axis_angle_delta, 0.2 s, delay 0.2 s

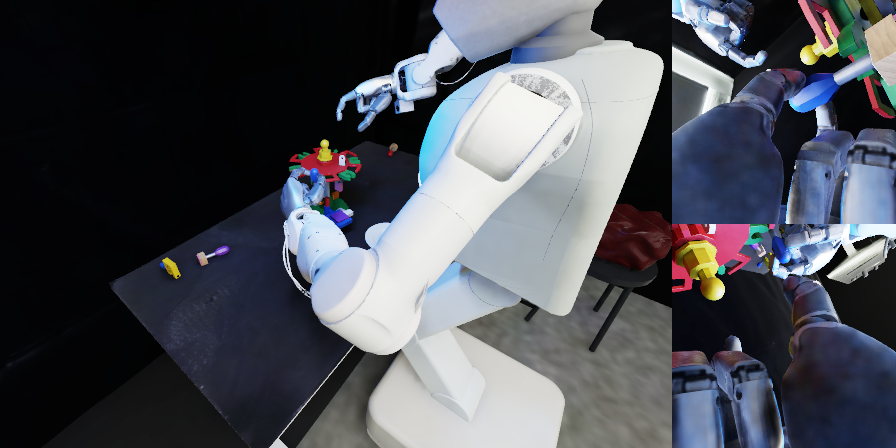R 444 -40 304, 12 60 -79, -99 0 -15, 61, tips -54 -59 203, -53 -133 204, -26 -75 100, -5 -78 93, 13 -85 83. L 449 119 203, 23 -97 0, 97 23 -1, 19, tips -42 81 194, -42 110 195, -25 77 99, -4 79 94, 15 84 84. Camera -80 660 622, 51 -60 -62, -77 -64 0

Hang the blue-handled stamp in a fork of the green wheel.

right position: 0.0 0.0 0.0; rotation: -0.56 0.28 0.78 0.1; gripper: 6.3; thumb: 0.0 0.0 0.0; index: 0.0 0.0 0.0; middle: 0.0 0.0 0.0; little: 0.0 0.0 0.0
left position: 0.3 -0.3 0.1; rotation: -0.14 -0.62 0.78 0.7; gripper: 0.0; little: 0.0 0.0 0.0
